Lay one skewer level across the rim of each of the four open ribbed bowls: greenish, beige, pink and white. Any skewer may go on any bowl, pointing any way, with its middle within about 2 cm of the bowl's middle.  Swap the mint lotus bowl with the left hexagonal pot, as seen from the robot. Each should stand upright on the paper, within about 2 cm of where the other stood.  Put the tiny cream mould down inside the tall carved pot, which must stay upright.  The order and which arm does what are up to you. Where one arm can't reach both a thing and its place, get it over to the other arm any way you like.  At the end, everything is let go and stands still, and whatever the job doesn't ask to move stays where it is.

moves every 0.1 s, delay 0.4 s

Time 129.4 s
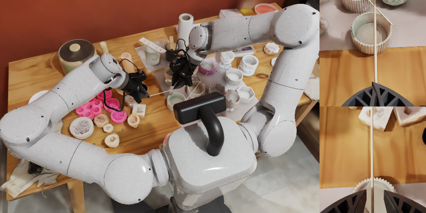C556 R518698405460591486467500594018e592592372 L491698395554582519533500406002e418628315

hold
hold
hold
hold
hold
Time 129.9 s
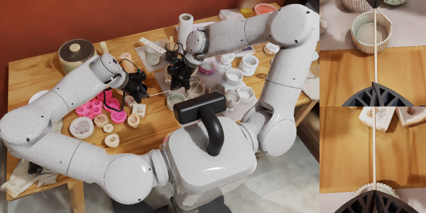C556 R517699404460591486467499594001e591593373 L490698395554582519533500406002e418628315

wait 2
L500500501500500500514
L500500501500500500511
L500500501500500500507
R502500502
R501500502
R501500502
R515500506 L489492496
R528501510 L478484492
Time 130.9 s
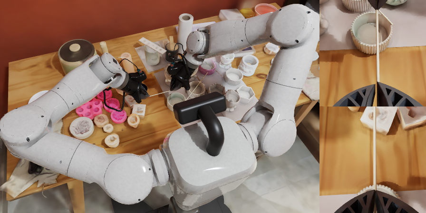C556 R518699404460590486466500594001e594593372 L490697395554582518533499406012e417629312

R538501514500508500499 L465486495501490500500
R541501515499515500499 L459492498502480499500
R537501514499522500499 L459499498502474498500
R531501512500527500499 L460503498501472498500
R529501509500528500499 L460505496501472498500
R529501509499528500499 L459505495501472498500
R530501509499529500499 L457506489501472498500
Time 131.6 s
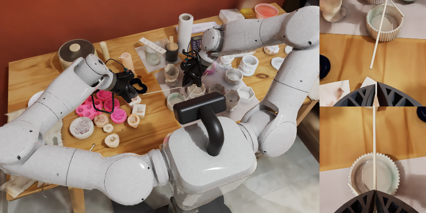C556 R535699411458590496490500599001e603592368 L473694394547581534558501419012e414632298

R530501510500529500499 L456508484501473498500
R529502509500528500499 L451511475500474498500
R529502509499528500499 L447513468499474499500
R529501509499528500499 L445514462499476499500
R530501509500528500499 L447514459498478499500
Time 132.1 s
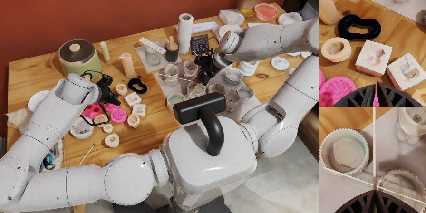C556 R549699417461590518541499591001e612591359 L450697390526579555590501456012e415643276

R530502509500528500499 L446515457498479500500
R530502509500528500499 L448515456499480500500
R530501510500527499499e492492494 L449517454498480499500
R530501510499527499499e490492496 L449519453497480499500e528504468
R531501510500528499499 L453525457498482500500
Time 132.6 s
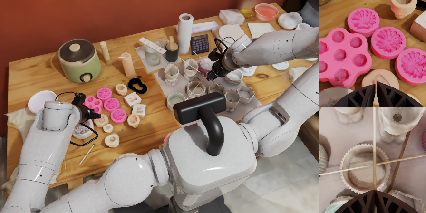C556 R562700422473590533578500563001e615590354 L426702373505581559600501491012e423653256

R531501511500529499499 L460529461499485500500
R531501510500528499499 L474528470498490499500
R531500511500528499499 L484524478499494499500
R530502511500528500499e508508508 L494513489
R528503511500528499499e541531512 L498507493
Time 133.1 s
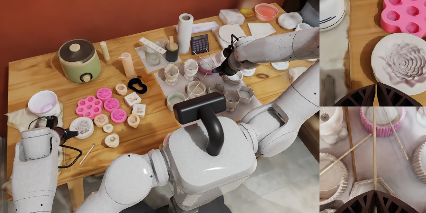C556 R579700428494591542599501512001e615589353 L400713352486581556597501523012e435658241

R520513508500522501499 L501502499
R512521507500517503499 L500502499
R510526503499509501498e520529517 L501502499
R501527501e518528515
R499517499
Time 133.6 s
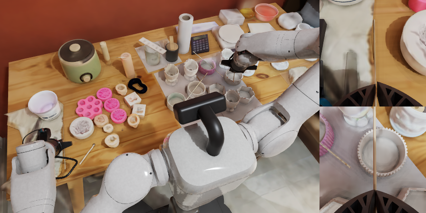C556 R593703433515590540594500466002e620595357 L397717348484581556596500527012e438658239

R499506499
hold
hold
hold
hold
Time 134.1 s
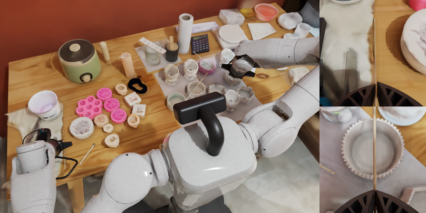C556 R594711433516591539592501462002e627605363 L398718348484582556596500527012e439658238

R500512501 L503509490
R500523501 L507517482
R500524499e511525511 L509523476
R499518500e515527507 L509523476
R497513500 L506518483e515507492
R499510500 L504513491e509511497
R500505500500500500514e509515500 L501507500
R500502500500500500510e512517498 L500507500
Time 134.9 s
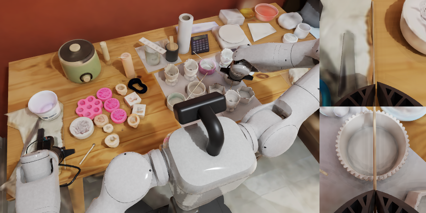C556 R594720434516591539592500462002e630612366 L401726340484582556596501527012e444658234

R498501500500500501507 L499507500
L498507500
L498504501e501508502
Re505507499 Le501507501
Re505507499
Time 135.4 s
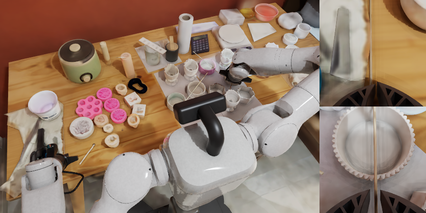C556 R594722434516591539592500462011e633618367 L402731338485582555596500527012e447660233

hold
hold
hold
hold
R500489499 L500500499499499500488
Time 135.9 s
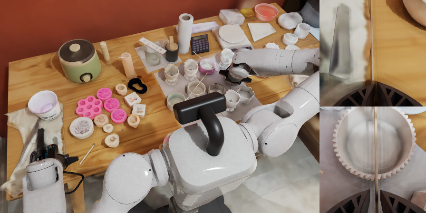C556 R594722434516591539592500462011e635619366 L401731339484582556596500527012e447661233

R499477498 L500500499499499500488
R498465498 L500487500
R499460497e512501482 L500473500
R499465499e512507485 L502457503
R496475499 L504450503
R497487499 L508459505
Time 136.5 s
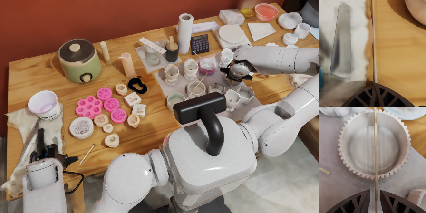C556 R594712433517591539592499462011e636618363 L401728338484582554596500528002e448662233

R498495500 L510470507
R499500499e506513500 L508485505
Re506513500 L503495501
R498501499
hold
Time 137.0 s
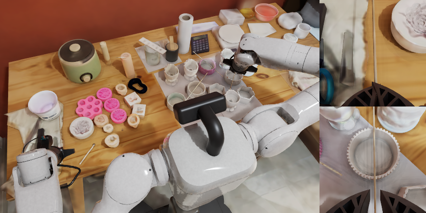C556 R593703433516591539592500462011e639619358 L404711340484582555596500528002e449661232

hold
hold
hold
hold
hold
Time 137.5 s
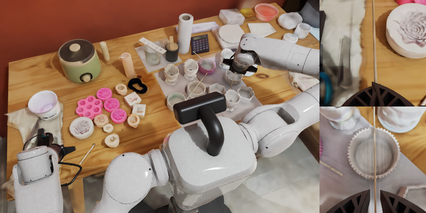C556 R593703433516591539592500462011e640621358 L405710340484582555596500528002e449660232

hold
hold
R502498499501497500540 L509498511501504500498
R504496499501494500540 L519495522501508500498
R508495497501491500540 L533490538501514499498
R510493497503488500540 L541487549502518500498
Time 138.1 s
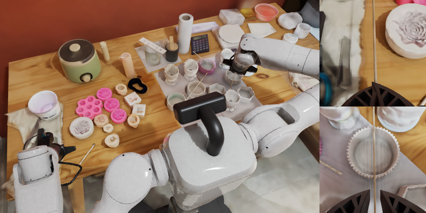C556 R593703432516591539592500462011e641622357 L405710340484582555596500528002e446659233

R513492495503486501529e508490468 L546486554502521501498
R516491494503484500514e503480464 L549485554502521500498
R519489495503484500500 L551485552502522500498
R520489494503484499500 L552486551502523500498
R521488495503484499500 L556488546502524500498
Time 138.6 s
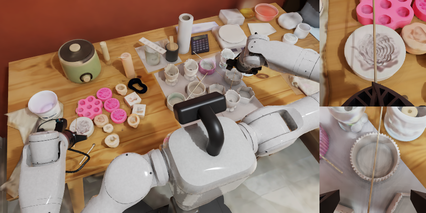C556 R597699431505588546599502485082e644621346 L424705361501581559600499500002e433655245

R519489494503484500500 L559490543502525501498
R520489495504484500500 L563492537501515501498
R520489495504484500500 L565493532499504501498
R518489496503485500500 L570496522498500501498
R518490497503487500500 L572498517
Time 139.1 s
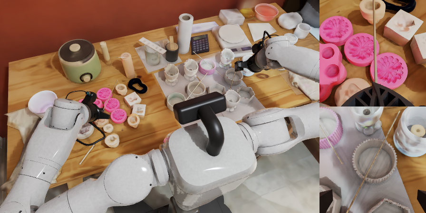C556 R604693429489585551598502518084e645615331 L451699384523579557593500463002e417646271

R515491497502489500500 L574501508499501501498
R514493497502491500500e495491492 L575503501498500501498e517463574
R510494499502493500500e495491495 L576504497498501502498e528461578
R510497498500496500500 L573503498499501503498
R506499499 L565513498499501502498
